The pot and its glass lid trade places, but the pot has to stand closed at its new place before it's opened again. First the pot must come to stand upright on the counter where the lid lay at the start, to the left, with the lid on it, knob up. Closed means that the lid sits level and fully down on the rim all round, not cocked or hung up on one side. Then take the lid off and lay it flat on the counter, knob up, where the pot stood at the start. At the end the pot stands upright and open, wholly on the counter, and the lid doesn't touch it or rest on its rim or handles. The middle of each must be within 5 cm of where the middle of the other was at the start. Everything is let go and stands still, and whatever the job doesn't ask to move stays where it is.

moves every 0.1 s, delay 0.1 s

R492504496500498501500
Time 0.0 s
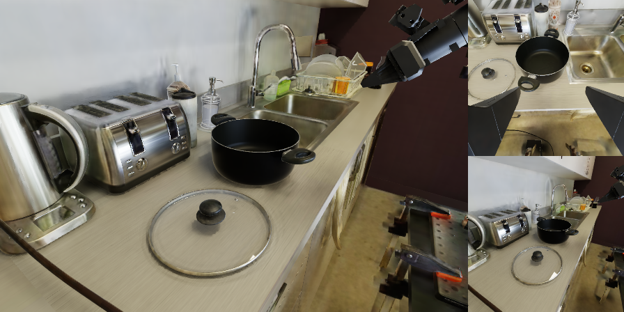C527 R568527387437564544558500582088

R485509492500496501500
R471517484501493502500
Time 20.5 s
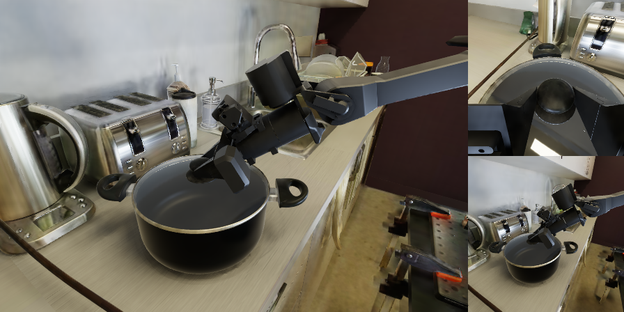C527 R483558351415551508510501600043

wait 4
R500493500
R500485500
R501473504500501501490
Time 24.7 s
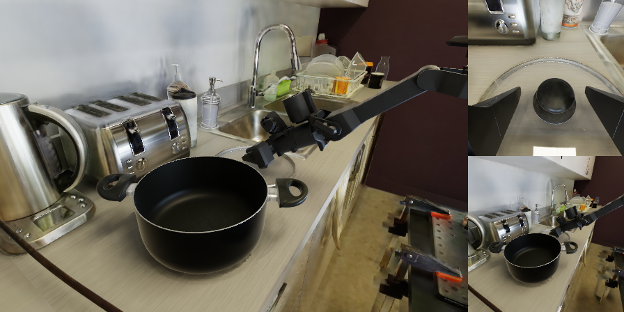C527 R512584418427551546554501584087

hold
R505493497
R510486494
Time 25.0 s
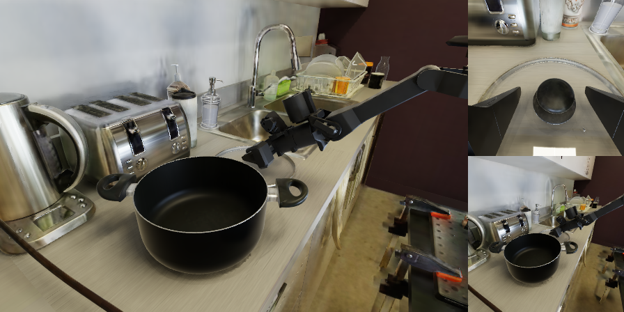C527 R512583418427551546554501584087

R519476488
R525469485
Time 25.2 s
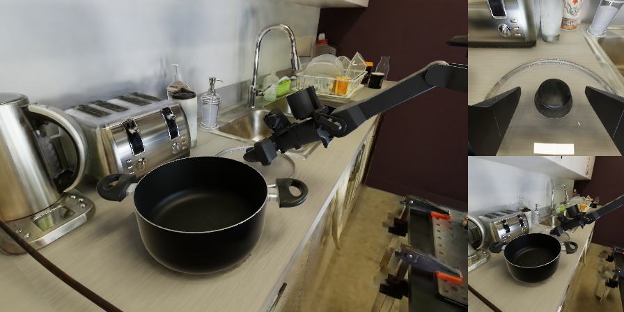C527 R513581417427551546554500584087

R527464484
R527464483
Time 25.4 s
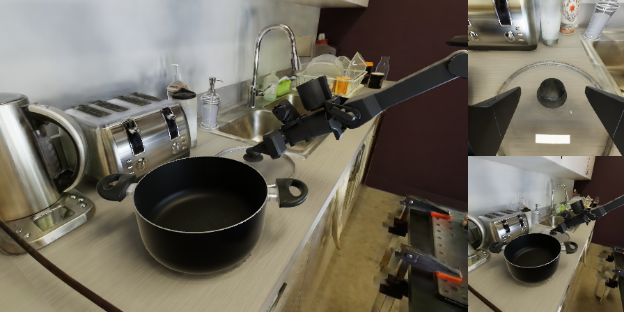C527 R519573414427551546554500584087

R521472486
R516480491
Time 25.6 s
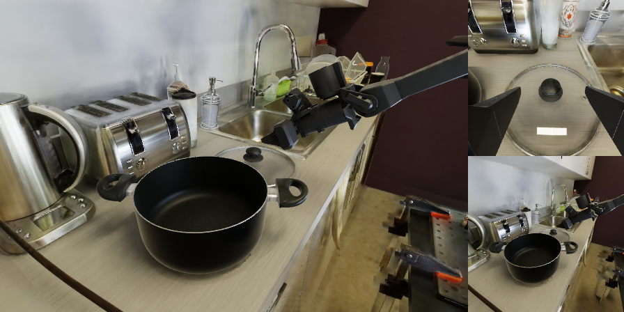C527 R524565411427550546554500584087

R508491495
R503498498
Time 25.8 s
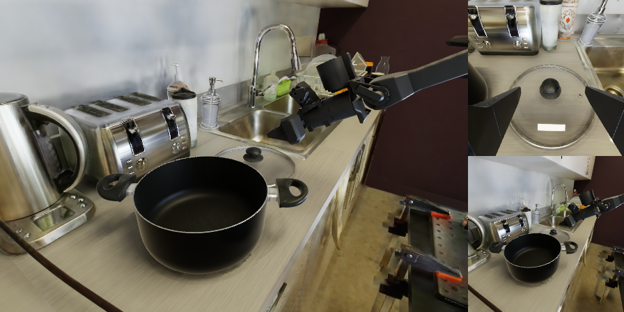C527 R527562409427550546554500584087

hold
hold
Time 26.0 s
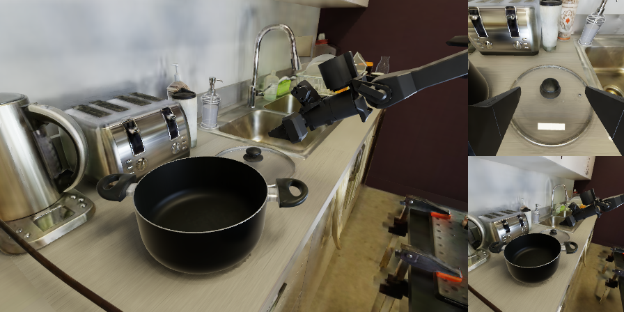C527 R527562409427551546554500584087

hold
hold
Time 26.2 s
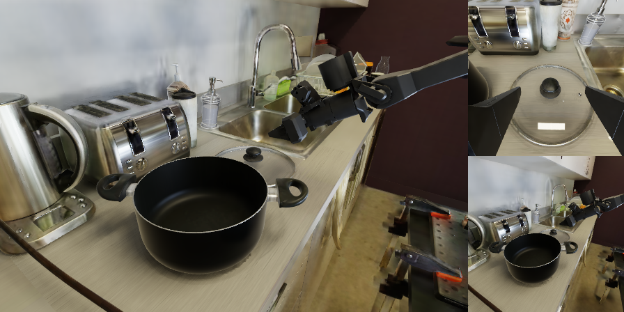C527 R527562409427551546554500584087

hold
hold
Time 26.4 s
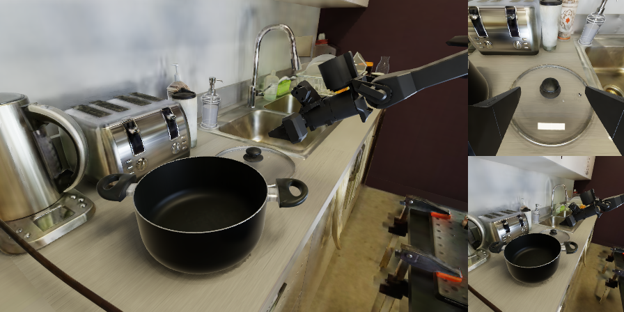C527 R527562409427551546554500584087

hold
hold
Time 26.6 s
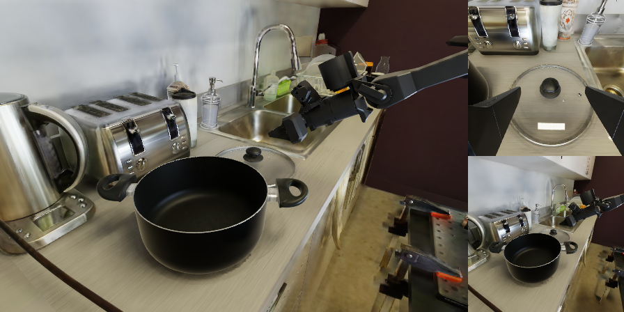C527 R527562409427551546554500584087

hold
hold
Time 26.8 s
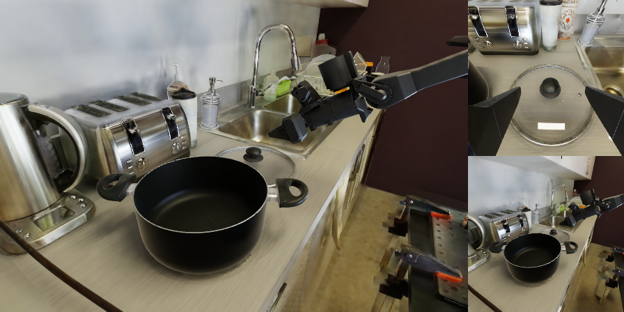C527 R527562409427551546554500584087

hold
hold
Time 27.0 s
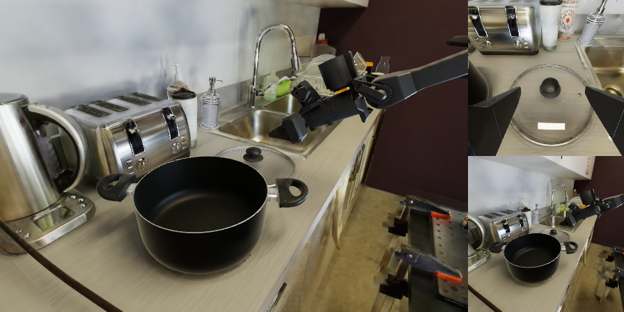C527 R527562409427551546554500584087

hold
hold
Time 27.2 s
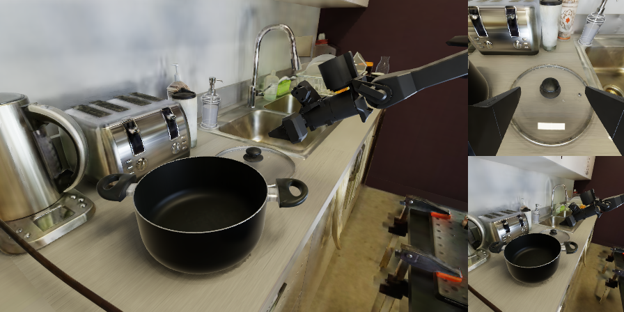C527 R527562409427551546554500584087

done
